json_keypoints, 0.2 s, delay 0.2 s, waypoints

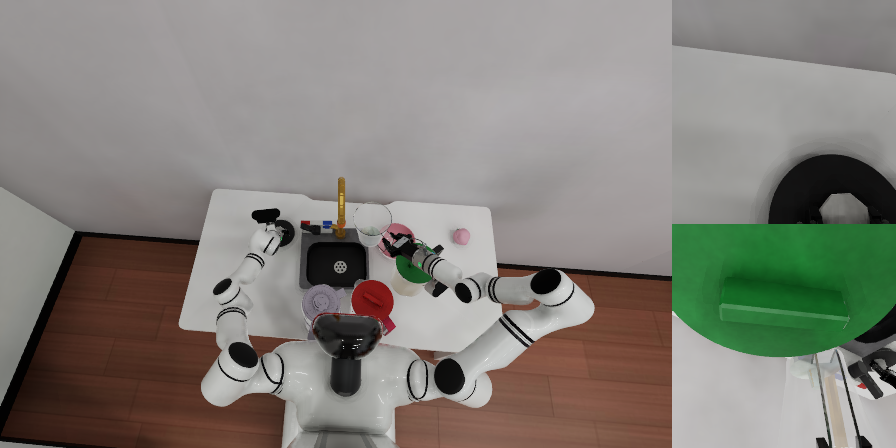R 410 -129 308, 62 54 -58, -66 75 0, 24. L 531 276 40, 49 7 -87, 15 -99 0, 38. Camera -23 16 1345, 42 2 -91, 5 -100 0
{"right": {"points": [335.7, -193.5, 376.8, 424.4, -145.9, 307.7, 395.2, -112.5, 307.5]}, "left": {"points": [472.9, 267.1, 144.1, 535.9, 247.2, 39.7, 527.1, 304.8, 39.7]}}

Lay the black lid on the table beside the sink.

{"right": {"points": [324.8, -165.1, 356.9, 395.6, -96.6, 287.6, 380.2, -83.8, 287.6]}, "left": {"points": [474.4, 267.3, 143.8, 539.5, 235.5, 39.7, 527.4, 316.6, 39.7]}}
